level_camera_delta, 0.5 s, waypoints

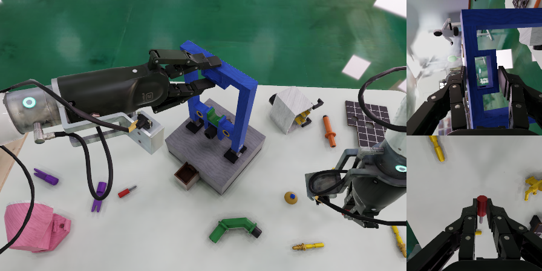R 307 574 121, 17 98 -8, 12 6 99, 12. L 4 329 309, 89 21 41, -19 98 -10, 42. Camera 651, -3 87 49, 100 3 0

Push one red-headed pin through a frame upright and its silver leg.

R458483522498432512488 L500500500500500500485
